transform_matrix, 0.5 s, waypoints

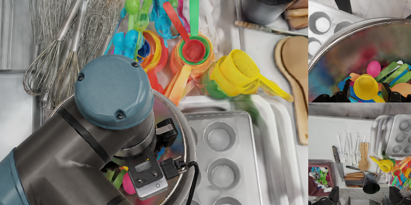R 374 -360 423, 49 0 -87, -2 100 -1, 88. L 426 13 144, -2 -1 -100, -33 94 0, 59. Camera 278 -19 864, 32 -1 -95, -6 -100 -1
right matrix: -0.871 -0.021 0.491 0.374 -0.021 1.000 0.005 -0.360 -0.491 -0.006 -0.871 0.423; gripper: 0.088
left matrix: -0.942 -0.334 -0.018 0.426 -0.334 0.943 -0.007 0.013 0.020 0.000 -1.000 0.144; gripper: 0.059

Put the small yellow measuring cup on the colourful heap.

left matrix: -0.940 -0.339 -0.030 0.426 -0.339 0.941 -0.008 0.014 0.031 0.003 -1.000 0.141; gripper: 0.004
